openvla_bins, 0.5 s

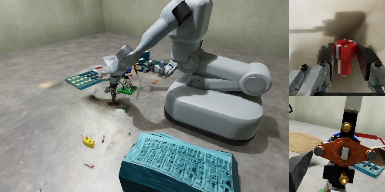R -69 -268 1371, -99 -10 -5, 4 -70 71, 92. L -276 49 1306, -14 86 49, -35 -51 79, 30. Camera 770, 1 -84 -54

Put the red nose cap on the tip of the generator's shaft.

163 128 122 111 133 109 222 142 103 87 143 131 129 0
